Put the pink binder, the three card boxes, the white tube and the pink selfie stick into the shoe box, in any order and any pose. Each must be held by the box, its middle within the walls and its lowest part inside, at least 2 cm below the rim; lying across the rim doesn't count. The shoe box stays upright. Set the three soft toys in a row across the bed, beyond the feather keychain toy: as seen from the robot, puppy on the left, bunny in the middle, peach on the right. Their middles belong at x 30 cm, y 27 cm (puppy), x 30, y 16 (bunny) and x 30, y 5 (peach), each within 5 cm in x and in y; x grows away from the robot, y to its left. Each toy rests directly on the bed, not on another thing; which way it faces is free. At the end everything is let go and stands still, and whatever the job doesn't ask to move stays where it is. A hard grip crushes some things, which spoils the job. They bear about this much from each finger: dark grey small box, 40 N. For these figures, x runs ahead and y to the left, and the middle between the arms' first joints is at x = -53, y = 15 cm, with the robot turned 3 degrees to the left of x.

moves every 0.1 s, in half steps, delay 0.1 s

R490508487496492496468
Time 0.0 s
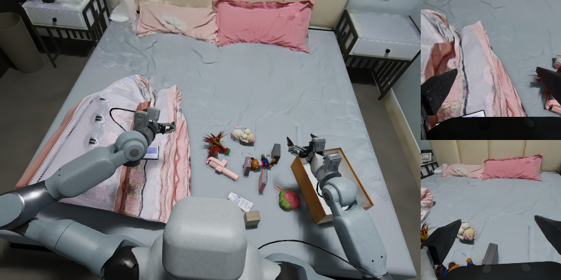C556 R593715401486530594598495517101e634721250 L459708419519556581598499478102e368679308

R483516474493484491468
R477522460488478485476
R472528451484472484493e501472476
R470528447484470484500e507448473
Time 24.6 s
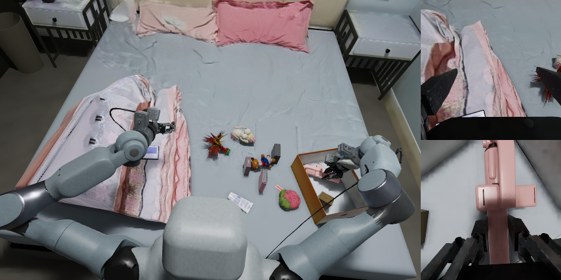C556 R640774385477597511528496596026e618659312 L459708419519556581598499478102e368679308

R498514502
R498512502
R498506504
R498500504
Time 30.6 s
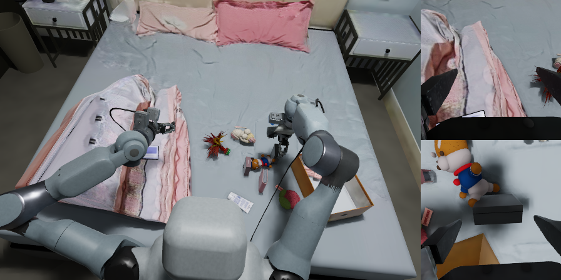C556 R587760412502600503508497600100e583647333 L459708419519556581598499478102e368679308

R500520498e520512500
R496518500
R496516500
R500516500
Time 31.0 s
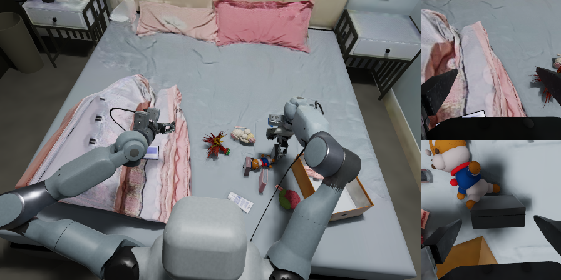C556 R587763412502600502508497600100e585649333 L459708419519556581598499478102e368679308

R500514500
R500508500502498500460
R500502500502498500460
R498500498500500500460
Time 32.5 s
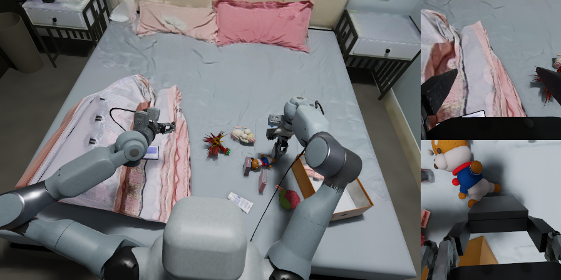C556 R587762411502600502507497600070e586648332 L459708419519556581598499478102e368679308

R501396508502494500490
R501398506502492500490
R504398504502492500490
R506396499502490500490
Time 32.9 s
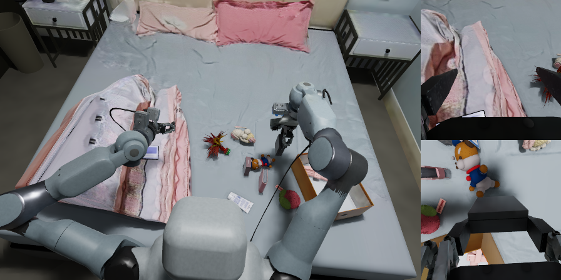C556 R587741411502600502503498600070e585641327 L459708419519556581598499478102e368679308

R520418486502490500490
R531440470502492500490
R545468453500494500490
R548482444500494500490
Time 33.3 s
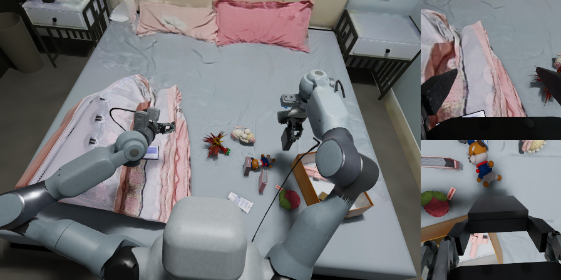C556 R592726407502600503497497600070e586636320 L459708419519556581598499478102e368679308

R550490442500494500490
R548490444500494500490
R548490444500494500490e511476452
R546488444500494500490e505476453
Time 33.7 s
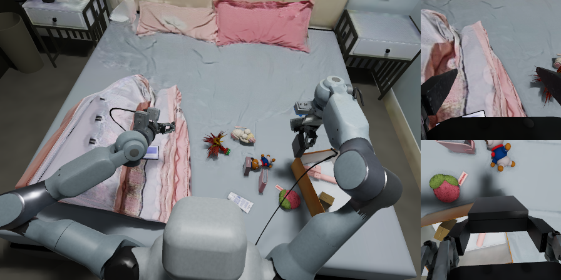C556 R601724396501600504492497600070e593632309 L459708419519556581598499478102e368679308

R550488442500494500490
R550488444500494500490
R548490444
R546496444498494500490e505486459
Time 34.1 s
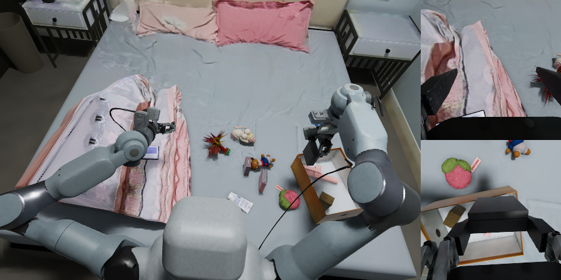C556 R611721386502600504488496599070e596628300 L459708419519556581598499478102e368679308

R548504442498492500490e502486462
R537534457500494500490
R525558471500492500490
R508576481498492500490
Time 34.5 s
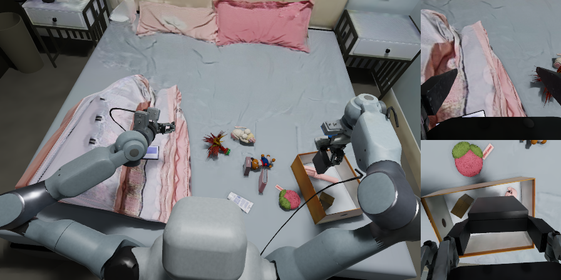C556 R620724377502600504482496598070e598627293 L459708419519556581598499478102e368679308

R501578492498494500490
R497578494498494502490e503512526
R499578494498494502490e505514528
R501576492
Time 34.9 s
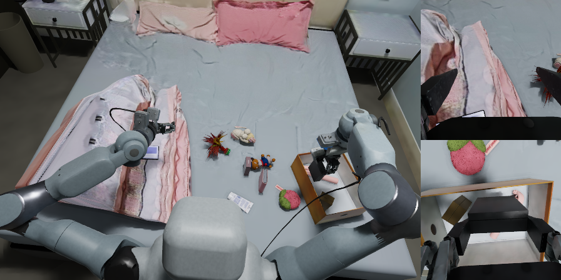C556 R620739376501600505477495597070e600630296 L459708419519556581598499478102e368679308

R499576494498496500490
R501570494
R499550494
R499540494
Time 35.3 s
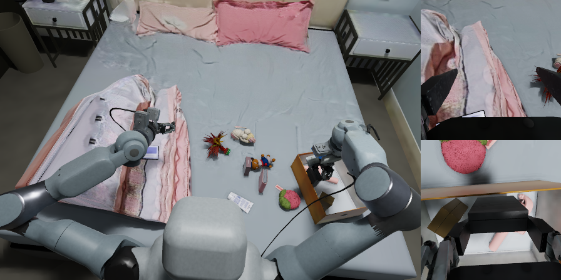C556 R620752376501600504475496597070e602633300 L459708419519556581598499478102e368679308

R502536496
R502534496
R502528496
R500524498
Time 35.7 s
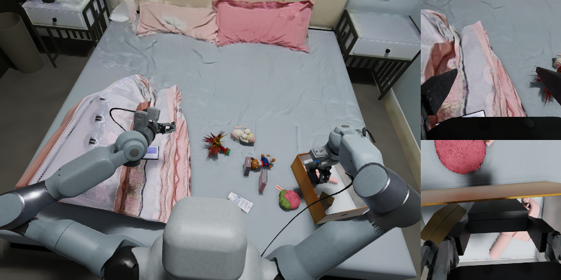C556 R620758376501600504475496597070e603635302 L459708419519556581598499478102e368679308

R500520498
R500518498
R500516498
R498518498
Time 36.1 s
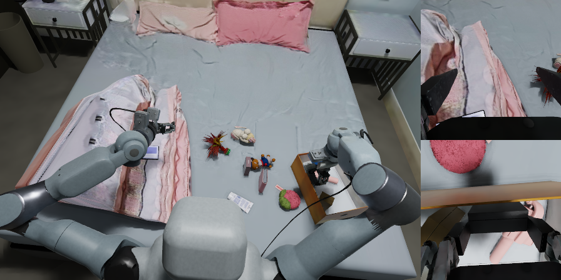C556 R620761376501600504475496597070e603636304 L459708419519556581598499478102e368679308

R498516498
R500510498
R500504500
hold
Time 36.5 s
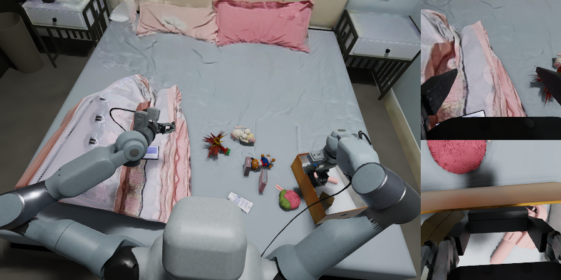C556 R620763375501600504475496597070e603637305 L459708419519556581598499478102e368679308

hold
R500500500500500500518
R500500500500500500518
R500498500500500500516
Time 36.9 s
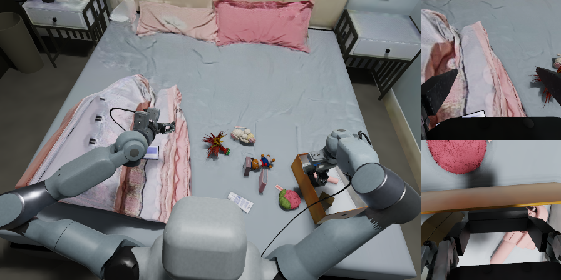C556 R620764375501600504475497597076e603637305 L459708419519556581598499478102e368679308

R500498500500500500505
R500482500
R500466500
R498434502502490498500
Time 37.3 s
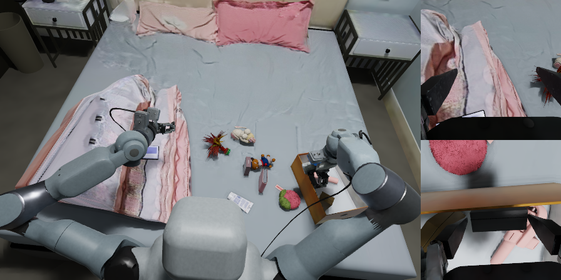C556 R620762375501600504475497597086e603636304 L459708419519556581598499478102e368679308

R494412501504480496500
R480418500505470493468
R464438498507462493468
R443460494506460495477
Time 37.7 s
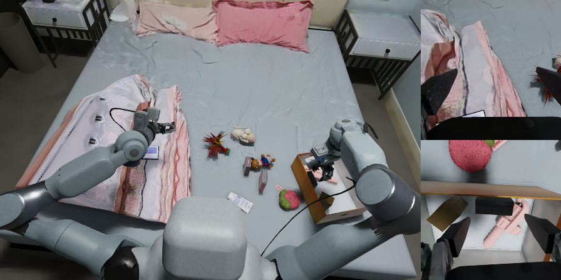C556 R618747376503600507459495591069e600630296 L459708419519556581598499478102e368679308

R433468496507460495494e501486458
R427480494507460493500e507492459
R421484493507460495500
R418492491506458495500
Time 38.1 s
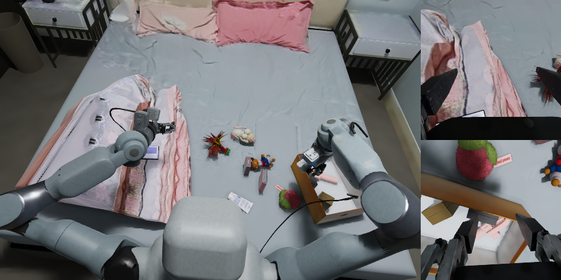C556 R606741376505599513435493576055e600627289 L459708419519556581598499478102e368679308

R423496493505458493500
R423500493505460493500e512504483
R422502491506460495500e518508486
R422510491506460495500
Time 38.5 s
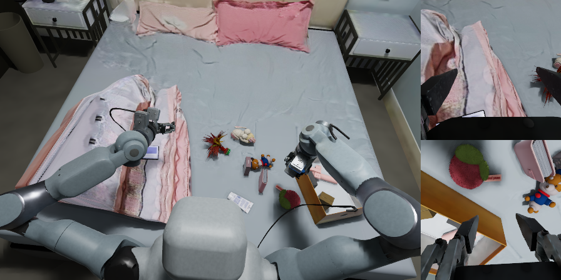C556 R591740376505598519416494554055e600626285 L459708419519556581598499478102e368679308

R423516493505458493500
R431522492505462493500
R443524491504468496500e515514508
R454524489504474498500e517516510
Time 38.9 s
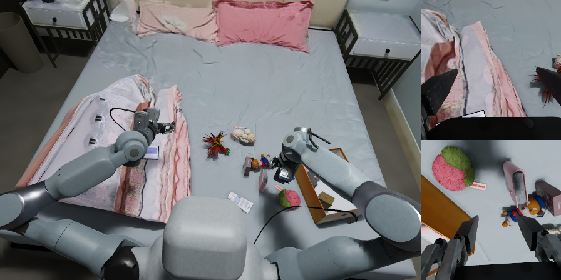C556 R578742376504597525405496532055e601627285 L459708419519556581598499478102e368679308

R463520492502480498500
R471516493502484498500
R477514497502486498500
R481512494500490498500
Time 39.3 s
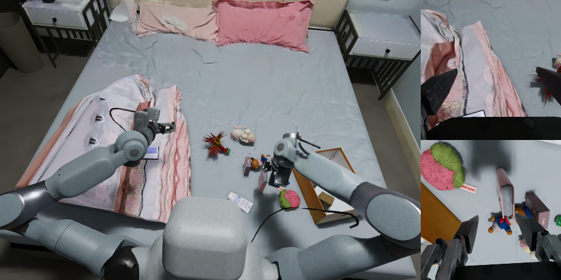C556 R570745375502596528401497516055e603629287 L459708419519556581598499478102e368679308

R483510496500492498500
R486508498502490498500
R485510496502490500500e509508505
R485510496500492500500
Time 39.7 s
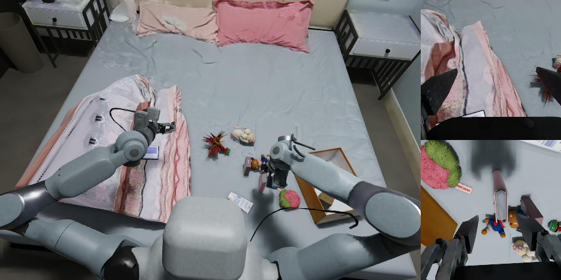C556 R567747375501596529400499509055e603629289 L459708419519556581598499478102e368679308

R490506497
R494504499
R498502498
hold
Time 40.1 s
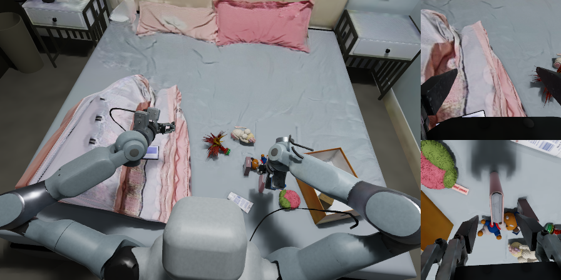C556 R566748375500596529400498507055e604630290 L459708419519556581598499478102e368679308

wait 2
R500522500
R500540504
R500536498
R500530500
R502528504
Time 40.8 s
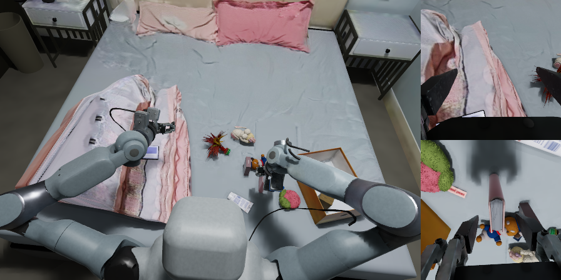C556 R566754375500596529400498506055e604632293 L459708419519556581598499478102e368679308

R502528502
R502522502
R502520502
R502518502
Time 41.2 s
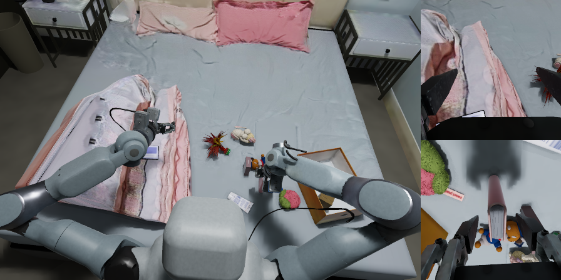C556 R566758376500596529400498506055e604633297 L459708419519556581598499478102e368679308

R502516502
R502510502
R504508502
R504510504
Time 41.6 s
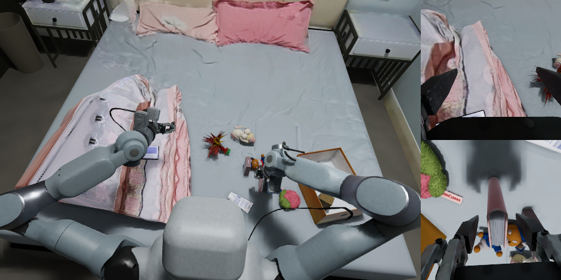C556 R565761376500596529400498506055e604634299 L459708419519556581598499478102e368679308

R504508504500500500460
R504502502500500500460
R502500502500500500460
R502500500500500500474
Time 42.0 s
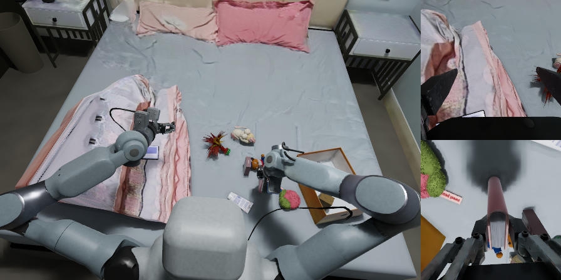C556 R566762376500596529400498506024e604634299 L459708419519556581598499478102e368679308

R502500500500500500479
R502500500500500500480
R502482500500500500480
R502464500
R509432505502506500490
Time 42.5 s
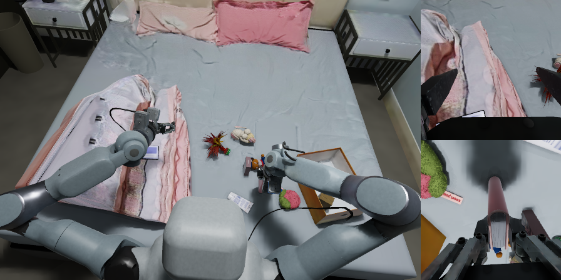C556 R566760376500596528400498505022e604634298 L459708419519556581598499478102e368679308

R515410504502510500490
R535404506504518498490
R553410506504524498490
R569416502502528498490
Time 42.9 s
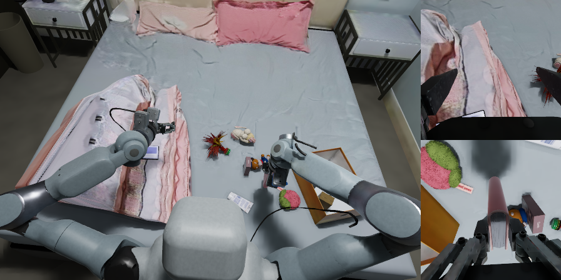C556 R570744375503596528401498515022e603629287 L459708419519556581598499478102e368679308

R577416503502530500490
R575432503502526500490e509500453
R569446502502522498490e514506464
R566466498502522500490
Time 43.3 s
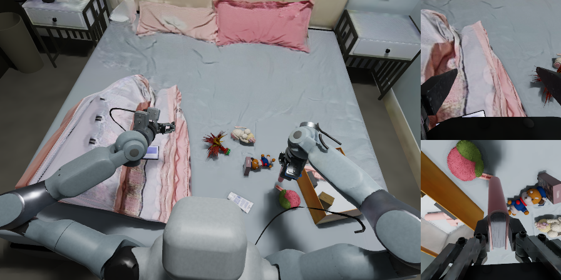C556 R583731375508596528405499531022e603627278 L459708419519556581598499478102e368679308

R568472500502522500490
R574486497500522500490
R576492497502522500490e530522484
R576498495500520500490e537528486
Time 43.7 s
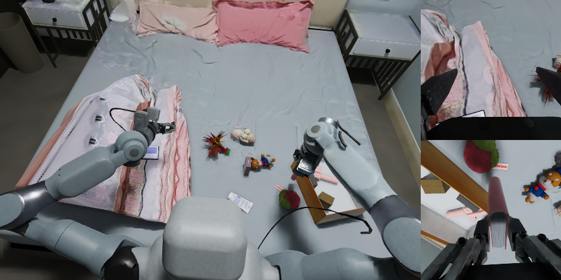C556 R598726374513596526411499547022e605628273 L459708419519556581598499478102e368679308

R574498497500520500490
R576496497502520500490
R576498497502522500490
R576498495500522500490
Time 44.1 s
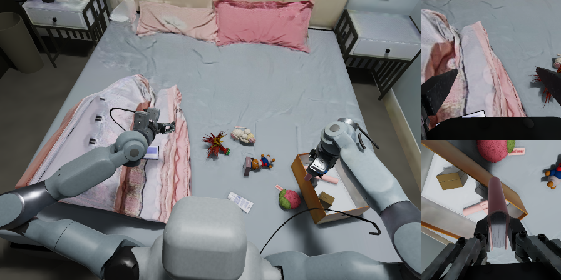C556 R613726373516596524419499558022e611633271 L459708419519556581598499478102e368679308

R576498495500520500490e526524497
R576500495500520500490e530528497
R572508498500524500490
R572516498500526500490
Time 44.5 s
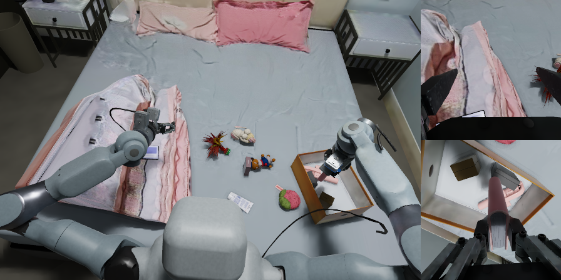C556 R627726372519596522428499569022e615637271 L459708419519556581598499478102e368679308

R554542496500526500490
R536562496500526500490
R512574497498520500490
R502576496498518500490
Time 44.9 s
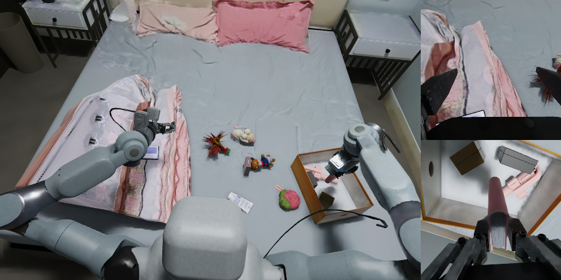C556 R637734372523595519442498581022e617639274 L459708419519556581598499478102e368679308

R498576496498512500490
R499572494498508500490
R497548494
R498538496
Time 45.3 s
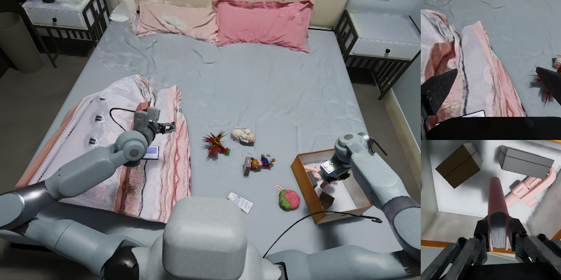C556 R637748371525596516449498586022e618642280 L459708419519556581598499478102e368679308

R500536500500502500490
R498538496
R498530498
R498522498
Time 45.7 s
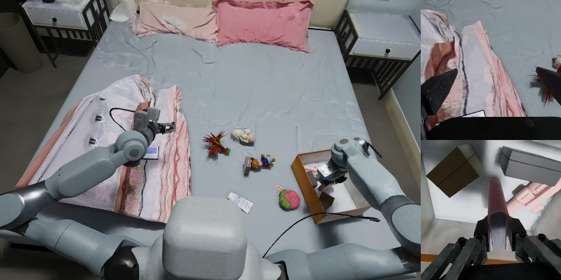C556 R637755371525596516450498586022e620644282 L459708419519556581598499478102e368679308

R498518498
R498516500
R498518500
R498518500
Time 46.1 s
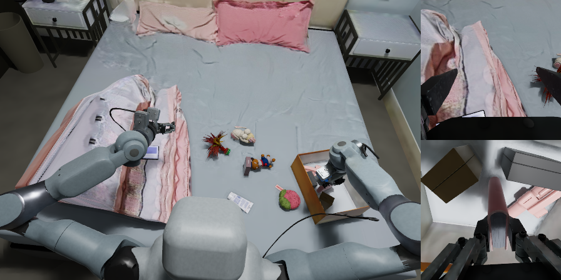C556 R637758371525596516450499586022e620645283 L459708419519556581598499478102e368679308

R496516500
R496508500
hold
hold
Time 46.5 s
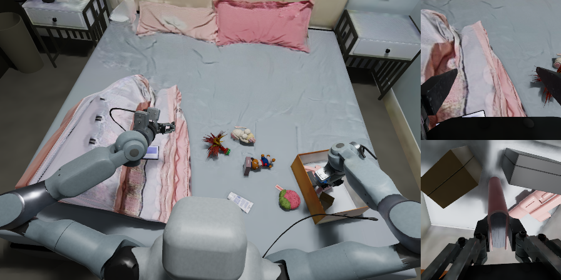C556 R637761371525596516450499587022e621645284 L459708419519556581598499478102e368679308

hold
R498498502500500500519
R500498500500500500519
R500498500500500500517
R500498500500500500506
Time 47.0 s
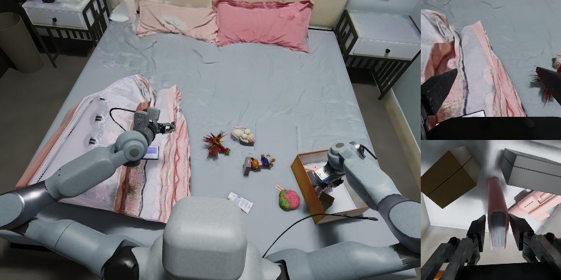C556 R637760371525596516450499586037e620645284 L459708419519556581598499478102e368679308

R500482498
R500466498
R496434502502494500500
R494412503502490498500
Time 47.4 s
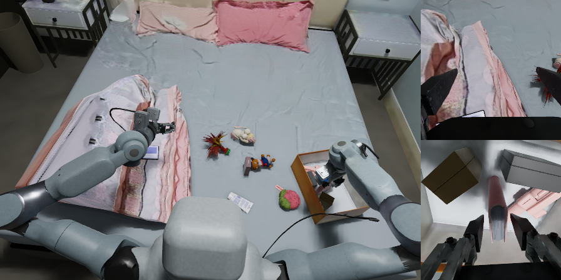C556 R636757371524596516450499586040e620645283 L459708419519556581598499478102e368679308

R475418511504482498513
R455440515504478498513
R437464515502476498509
R431474516502476498500
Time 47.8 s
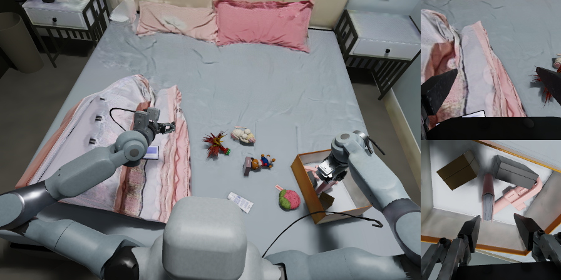C556 R630742373523595521439498579051e617640277 L459708419519556581598499478102e368679308

R427482516504476498500
R425484517504476498500
R425486515502476500500
R427488516502476500500
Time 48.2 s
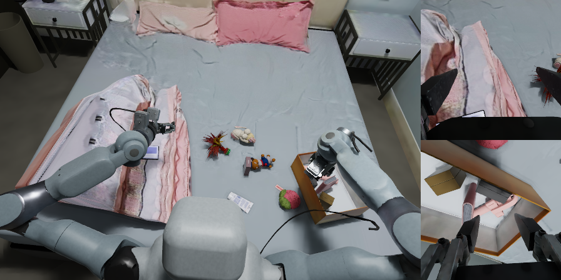C556 R616738376521594526427497568052e614637277 L459708419519556581598499478102e368679308

R427492516502476498500
R425498515502476498500
R425500515502476498500
R425502515502476498500
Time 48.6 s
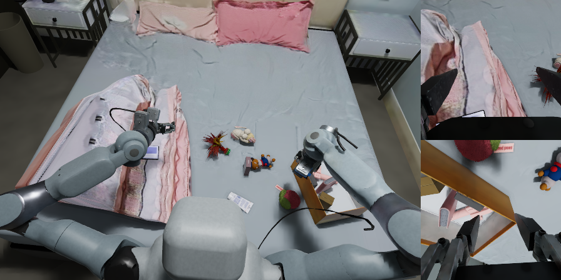C556 R602737380517594531417497555052e612635279 L459708419519556581598499478102e368679308

R425500515502476498500
R425502515502476498500
R425504515502476498500
R425506515502476500500
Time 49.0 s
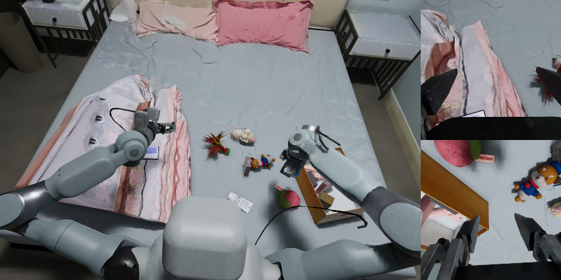C556 R587736383513593535409497541052e609633284 L459708419519556581598499478102e368679308

R425506515502476500500
R427514514502478498500
R427520514502476498500
R431526512502476498500
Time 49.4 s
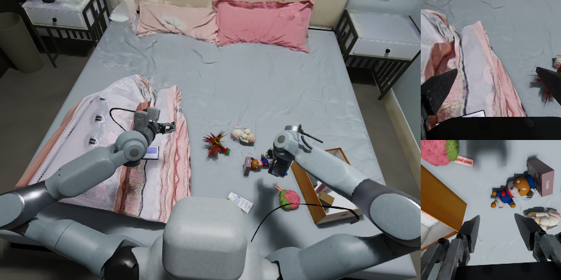C556 R573738387508592539403498526052e605631290 L459708419519556581598499478102e368679308

R433528512502478498500
R435530510502480498500
R443526509500482500500
R456520505500484500500
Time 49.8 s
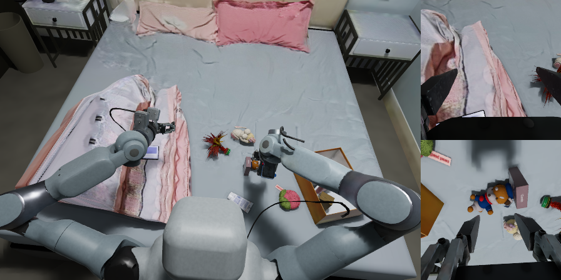C556 R560743390504591541401499511052e601631297 L459708419519556581598499478102e368679308

R466516506500488498500
R470514505500490498500
R474512505502492500500
R481508506502494500500
